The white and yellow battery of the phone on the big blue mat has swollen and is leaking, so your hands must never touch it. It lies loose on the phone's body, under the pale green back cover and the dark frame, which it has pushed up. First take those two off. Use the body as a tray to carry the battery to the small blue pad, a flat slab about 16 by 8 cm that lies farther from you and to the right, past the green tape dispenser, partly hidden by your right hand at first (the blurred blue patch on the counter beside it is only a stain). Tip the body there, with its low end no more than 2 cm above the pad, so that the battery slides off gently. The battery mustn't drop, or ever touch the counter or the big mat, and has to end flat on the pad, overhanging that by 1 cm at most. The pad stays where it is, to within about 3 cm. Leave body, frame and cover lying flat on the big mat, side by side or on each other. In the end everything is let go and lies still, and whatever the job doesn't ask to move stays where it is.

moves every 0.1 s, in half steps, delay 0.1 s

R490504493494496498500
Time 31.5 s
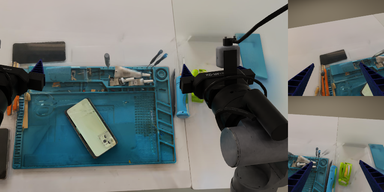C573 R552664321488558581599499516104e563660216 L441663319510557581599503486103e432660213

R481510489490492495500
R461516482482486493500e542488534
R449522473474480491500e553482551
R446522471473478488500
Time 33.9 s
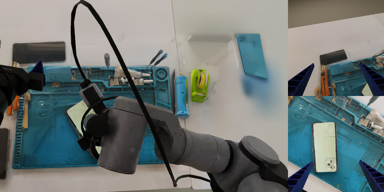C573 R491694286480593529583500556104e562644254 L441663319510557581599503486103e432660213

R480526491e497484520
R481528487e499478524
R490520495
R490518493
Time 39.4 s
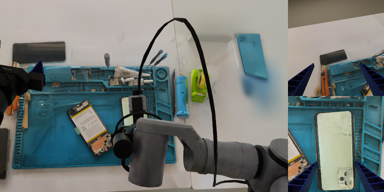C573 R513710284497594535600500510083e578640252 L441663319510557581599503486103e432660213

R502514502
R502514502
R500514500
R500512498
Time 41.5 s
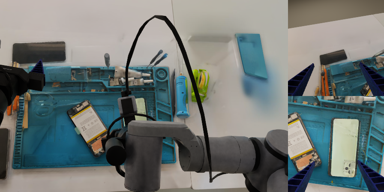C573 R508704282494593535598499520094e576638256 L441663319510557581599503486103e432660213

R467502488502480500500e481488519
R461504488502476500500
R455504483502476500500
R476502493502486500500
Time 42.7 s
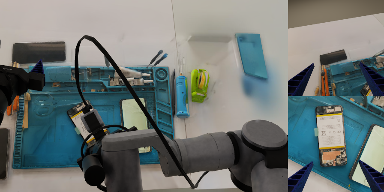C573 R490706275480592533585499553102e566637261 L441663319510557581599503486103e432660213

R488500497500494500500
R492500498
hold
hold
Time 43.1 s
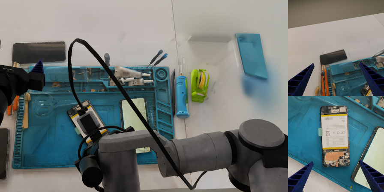C573 R489706275479592532583499556102e565637261 L441663319510557581599503486103e432660213

hold
R498514500
R498528500500496502500
R500534498500498500486
R504530500500500498486
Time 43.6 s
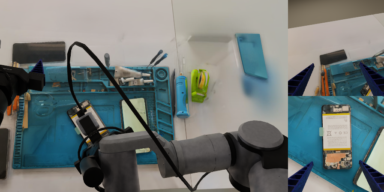C573 R488709275478592532582500557102e565637260 L441663319510557581599503486103e432660213

R500522498500500500491
R502518500
R502514498
R502510500
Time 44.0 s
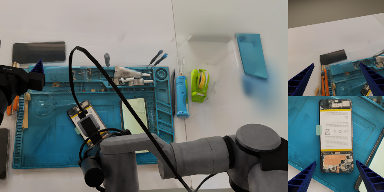C573 R488714275478592532582500557089e565639259 L441663319510557581599503486103e432660213

R500504500498500500466
R500502500498500500466
R500500500500500500479
R500500500500500500483
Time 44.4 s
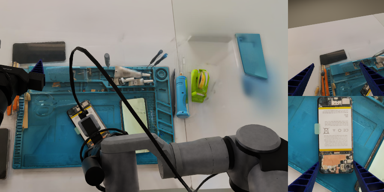C573 R488715275478592532582500557073e565639259 L441663319510557581599503486103e432660213

R500500500500500500483
R500500500500500500483
R500492500
R500486500
R498470500
R500458500
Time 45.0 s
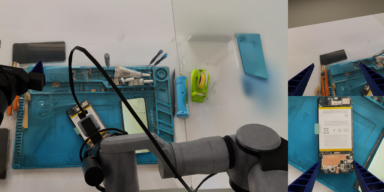C573 R488714275478592531582500557073e565639259 L441663319510557581599503486103e432660213

R498468502
R500488502
Re500506494
Re500508494
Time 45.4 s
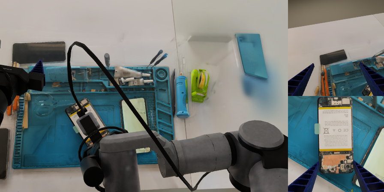C573 R488709275478592532582500557074e565637260 L441663319510557581599503486103e432660213

hold
R496496500
hold
hold
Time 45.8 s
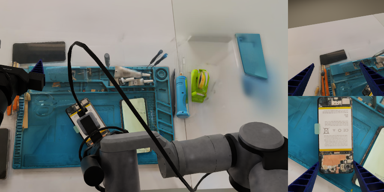C573 R488708275478592532582500557074e566638260 L441663319510557581599503486103e432660213

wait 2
R506496502
R512492503500502500490
R530482508500506500490
R542474508500506500490
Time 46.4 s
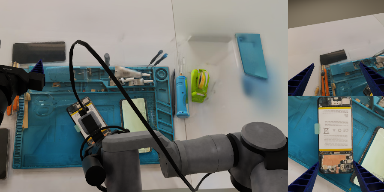C573 R489707275478592532582500557074e566637260 L441663319510557581599503486103e432660213

R559462513500508500490
R567454514500510500490
R571460518500510500490
R567470516500508500490
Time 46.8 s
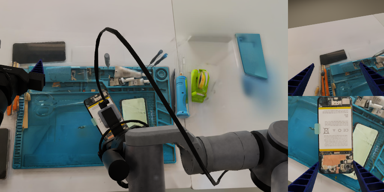C573 R502699278481592533586499551074e578633260 L441663319510557581599503486103e432660213

R555480513500506500490
R553486513500506502490
R563492514500508502490
R561496513498508500490
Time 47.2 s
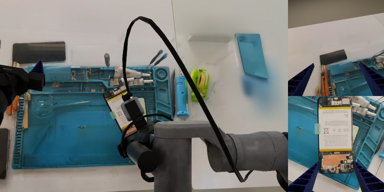C573 R515695281482592535588500547074e589627257 L441663319510557581599503486103e432660213

R559498511498508500490
R565498516500508500490e552482463
R561500513500508500490e546484465
R557500513500508500490
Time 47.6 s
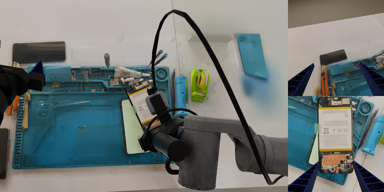C573 R528695284484592535591499542074e600622251 L441663319510557581599503486103e432660213

R565500516500508500490
R561500513500508500490
R561500515500508500490
R565502518500508500490
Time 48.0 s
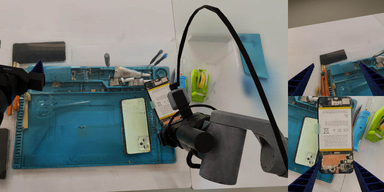C573 R538695287486592536593499537074e607617246 L441663319510557581599503486103e432660213

R565502520500508498490
R563502520498508500490
R567500524500510500490
R565500524500510498490e520478471
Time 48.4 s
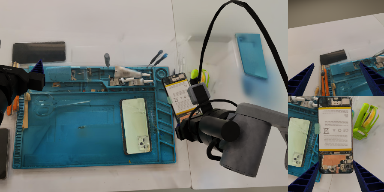C573 R550695290487592536594500534074e613610241 L441663319510557581599503486103e432660213

R561502523500508500490e515482475
R567502528500510502490
R567500528500510498490
R563500528500510498490
